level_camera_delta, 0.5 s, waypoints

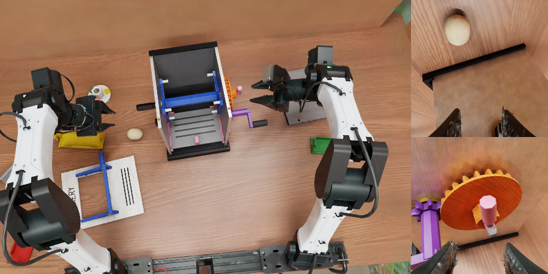R 132 752 398, -87 46 17, 13 -10 99, 33. L -275 783 335, 49 83 27, -5 -29 96, 32. Camera 947, -1 94 34, 100 1 0

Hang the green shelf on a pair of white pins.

R575498495507502476501 L417533478481499542501
